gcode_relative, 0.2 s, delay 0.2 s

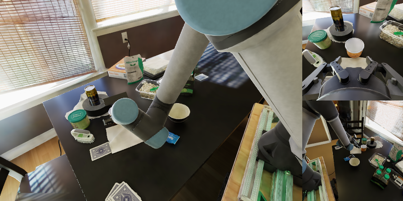R 607 187 76, 63 -32 -71, -45 -89 1, 85. Camera 162 471 555, 51 -60 -62, -79 -60 -7

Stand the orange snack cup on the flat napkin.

G91 G1 X13.7 Y-8.1 Z-12.1 A0.0 B0.0 C0.0 S85.0
